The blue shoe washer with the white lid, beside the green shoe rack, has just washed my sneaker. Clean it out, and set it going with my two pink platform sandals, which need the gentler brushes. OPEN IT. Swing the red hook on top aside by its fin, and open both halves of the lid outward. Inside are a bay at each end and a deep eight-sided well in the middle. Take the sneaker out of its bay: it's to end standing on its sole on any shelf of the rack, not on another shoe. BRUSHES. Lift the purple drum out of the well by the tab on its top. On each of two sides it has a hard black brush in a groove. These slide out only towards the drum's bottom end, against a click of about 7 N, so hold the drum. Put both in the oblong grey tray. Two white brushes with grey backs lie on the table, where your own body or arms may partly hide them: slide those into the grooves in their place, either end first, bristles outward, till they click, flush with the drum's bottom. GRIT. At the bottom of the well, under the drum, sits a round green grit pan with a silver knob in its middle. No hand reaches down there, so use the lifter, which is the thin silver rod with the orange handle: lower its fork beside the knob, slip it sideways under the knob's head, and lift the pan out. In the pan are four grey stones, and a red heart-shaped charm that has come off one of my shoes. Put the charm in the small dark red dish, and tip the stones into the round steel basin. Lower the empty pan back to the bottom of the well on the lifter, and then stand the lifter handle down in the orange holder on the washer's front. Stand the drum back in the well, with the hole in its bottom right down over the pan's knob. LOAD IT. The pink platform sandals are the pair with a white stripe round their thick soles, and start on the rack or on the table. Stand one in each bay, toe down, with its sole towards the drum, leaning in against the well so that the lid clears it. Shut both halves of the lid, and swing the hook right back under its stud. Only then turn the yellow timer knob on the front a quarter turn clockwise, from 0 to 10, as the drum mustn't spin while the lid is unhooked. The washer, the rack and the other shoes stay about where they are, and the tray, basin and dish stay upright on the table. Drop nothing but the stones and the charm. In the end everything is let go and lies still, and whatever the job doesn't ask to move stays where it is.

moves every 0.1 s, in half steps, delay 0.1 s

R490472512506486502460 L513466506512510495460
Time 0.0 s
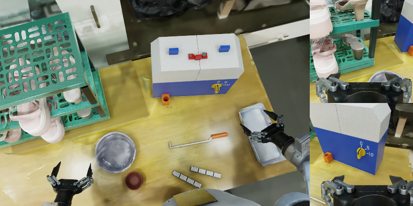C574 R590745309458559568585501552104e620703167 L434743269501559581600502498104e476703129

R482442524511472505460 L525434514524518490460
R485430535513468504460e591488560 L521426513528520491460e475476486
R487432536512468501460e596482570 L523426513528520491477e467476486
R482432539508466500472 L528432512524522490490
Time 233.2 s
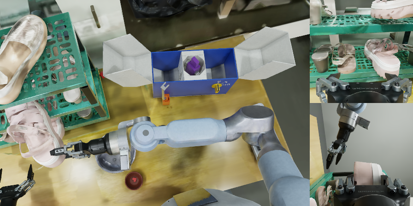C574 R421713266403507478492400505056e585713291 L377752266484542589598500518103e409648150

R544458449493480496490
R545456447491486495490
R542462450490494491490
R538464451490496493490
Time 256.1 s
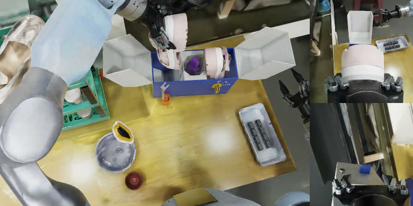C574 R626740348468513594482596481074e644701190 L520686355557582507509502400082e446610269

L501508511498500499490e494526515
L506500508
L504498507
L505494504
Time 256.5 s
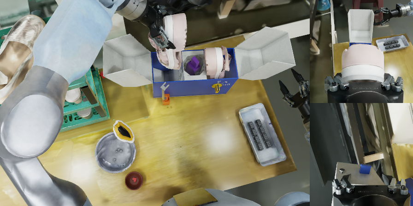C574 R626740348468513594482596481074e644701190 L520688356557582506509501400082e445612270

L503496503
L503496503
L504496501
L504496501
L504496501
L503496503
L503496503
L501496502
L501496502
L501496502
L501496502
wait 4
R500500500500500500482 L504530501499498502490
R500500500500500500482 L504560499499498504490
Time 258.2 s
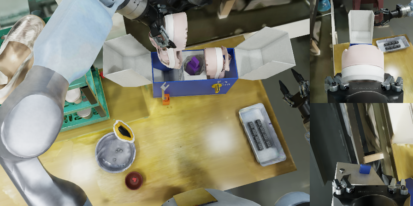C574 R626740348468513594482596481069e644701190 L520688358557582508510502401082e446613271

R500500500500500500488 L507580492494498505490
R492506527 L502584492494500505490
R484512556499500502500 L501580496e484550518
R480516567499500504500 L499578496e479554515
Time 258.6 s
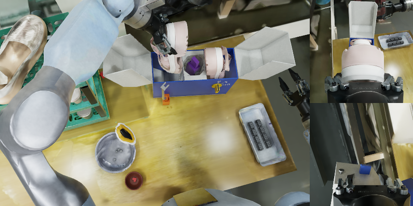C574 R623740353468513594482596481057e644704194 L521703357553584506510501401082e446619273

R483514566e489544557 L508574494498500499490
R482514568e483548558 L507574496499500504490
R485510566 L508576494498500506490
R493508538 L508578494498502506490
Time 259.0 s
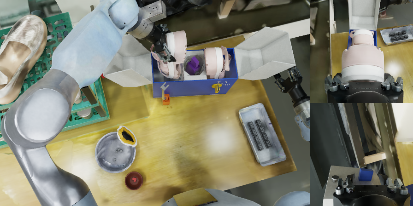C574 R619743366468512594480596480057e643711205 L523717357553585507511501401082e444627277

R500506513 L506578495498502506490e499552516
R504506501 L505572497500500506490e496554513
R504504501e488512499 L507542498
R504504501e486514498 L506532495499500502490
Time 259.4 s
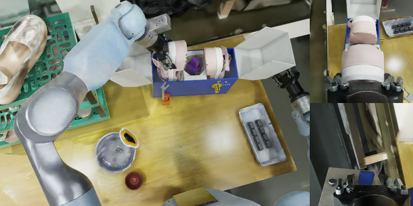C574 R619743368468513594480596480057e642713208 L524730357549587506511501401082e446635279

L504536499499500504490
L505540497
L501534498499500504490e498532506
L498526499e494532505
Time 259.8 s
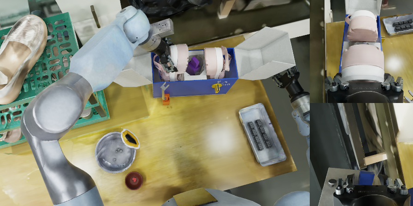C574 R619743368468513594480596480057e641714208 L524737357547588506511501401082e447638281

L507516498
L503516497
L500516500499500502490
Re490508497 L501516498
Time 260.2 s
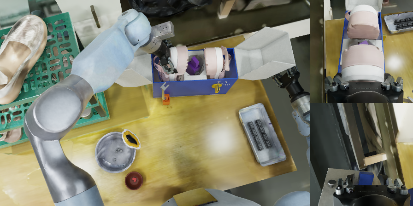C574 R619743368468513594480596480057e641714208 L525739357547588506511501401082e446642281

Re490510497 L501516498e498522501
L499516498499500504490e494526500
L501508496
hold
